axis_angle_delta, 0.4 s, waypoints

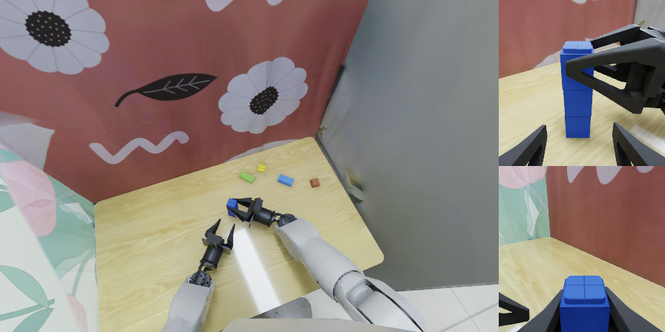R 477 125 104, 34 94 8, 94 -34 1, 31. L 413 148 67, 93 -35 -10, -35 -94 0, 54. Base. Head 0 61. Camera 160 60 962, 49 0 -87, 0 -100 0

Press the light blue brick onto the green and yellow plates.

right position: -0.8 -0.1 -1.0; rotation: -0.51 0.71 0.48 1.7; gripper: 5.6
left position: 0.0 0.0 0.0; rotation: -0.44 0.70 0.55 0.3; gripper: 5.6
base: 0.0 0.0 0.0
head: 0.0 0.1
